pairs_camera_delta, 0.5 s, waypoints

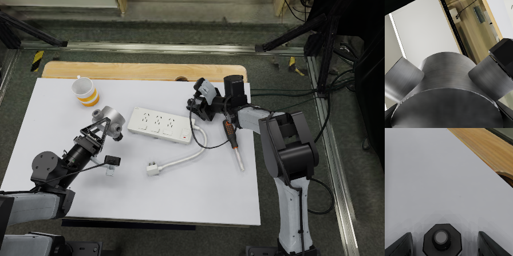R 4 -92 949, -80 -15 58, 45 -79 41, 53. L -247 -6 751, 52 -76 39, -34 23 91, 72. Camera 832, 1 -43 -90

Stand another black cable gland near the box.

R: position x=-1 y=-1 z=+1 rotation rx=+0.2 ry=+0.1 rz=+0.2 grip=-5 | L: grip=-17
